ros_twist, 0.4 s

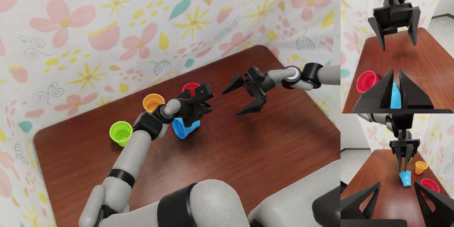R 376 -141 184, 4 94 -34, 100 -3 2, 82. L 398 -68 168, -11 -86 -50, -97 19 -11, 13. Camera 24 261 969, 45 -23 -87, -46 -89 0

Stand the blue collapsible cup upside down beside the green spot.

right_twist: {linear: {x: 0.000, y: 0.000, z: 0.000}, angular: {x: 0.00, y: 0.00, z: 0.00}}
right_gripper: {position: 0.081}
left_twist: {linear: {x: 0.000, y: 0.000, z: 0.000}, angular: {x: 0.00, y: 0.00, z: 0.00}}
left_gripper: {position: 0.005}
